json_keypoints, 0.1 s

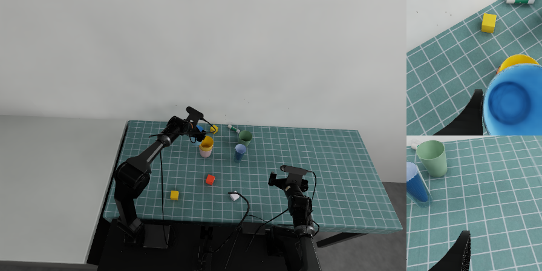R 230 -325 219, 76 -10 -65, -14 -99 0, 99. L 427 74 233, 48 -29 -83, -53 -85 0, 77. Camera -184 27 1086, 57 1 -82, 6 -100 3
{"right": {"points": [139.7, -313.2, 296.3, 238.4, -266.5, 218.9, 222.2, -384.2, 218.4]}, "left": {"points": [370.1, 108.9, 332.7, 401.8, 32.6, 233.1, 452.8, 114.6, 233.3]}}

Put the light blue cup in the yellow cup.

{"right": {"points": [139.8, -313.2, 296.3, 238.5, -266.0, 218.9, 222.2, -384.7, 218.4]}, "left": {"points": [367.6, 90.9, 327.2, 397.8, 18.7, 226.7, 446.2, 89.1, 227.0]}}
